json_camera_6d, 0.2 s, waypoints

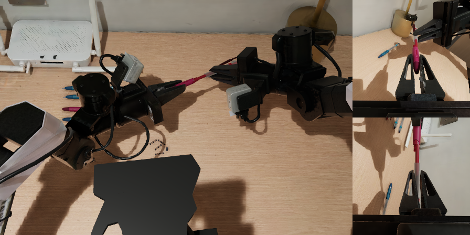R 80 -89 814, -82 -15 55, -19 -84 -51, 8. L 4 -61 797, 87 -38 30, 47 54 -70, 10. Camera 851, 3 -44 -90
{"right": {"position": [0.080, -0.089, 0.814], "rotation": [-0.539, 0.523, -0.660, -0.187, -0.838, -0.512], "gripper": 0.008}, "left": {"position": [0.004, -0.061, 0.797], "rotation": [-0.101, -0.756, -0.647, 0.475, 0.535, -0.699], "gripper": 0.010}}

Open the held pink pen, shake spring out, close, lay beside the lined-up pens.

{"right": {"position": [0.080, -0.087, 0.815], "rotation": [-0.546, 0.488, -0.681, -0.172, -0.861, -0.479], "gripper": 0.000}, "left": {"position": [0.005, -0.062, 0.798], "rotation": [-0.101, -0.757, -0.645, 0.474, 0.534, -0.700], "gripper": 0.000}}
